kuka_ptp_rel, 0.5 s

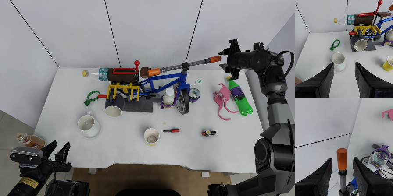R joints -4 100 -100 18 53 64, 482 -295 327, 68 19 -71, -68 -19 -71, 40. L joints -8 9 -34 1 58 -1, 127 292 292, 86 -11 -49, -12 -99 1, 40. Camera 1 -6 850, 49 2 -87, 3 -100 -1

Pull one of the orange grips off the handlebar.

R: PTP_REL {A1 0.57, A2 2.13, A3 -0.33, A4 -0.04, A5 -1.89, A6 0.00}
R: GRIP(39.0)
L: GRIP(39.7)
